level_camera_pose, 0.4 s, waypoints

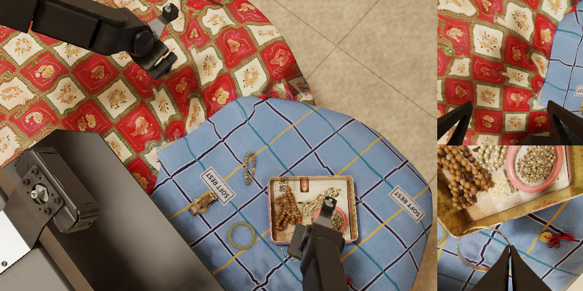R 199 1200 161, 0 100 3, 94 0 -35, 2. L -148 1077 568, 14 98 14, 73 -1 -69, 89. Camera 1285, 0 95 32, 100 0 0
R550800290500600503594500465002 L463769392514598514573499431089

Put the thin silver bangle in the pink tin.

R567804306508599506567499426000 L463769392514598514573499431090
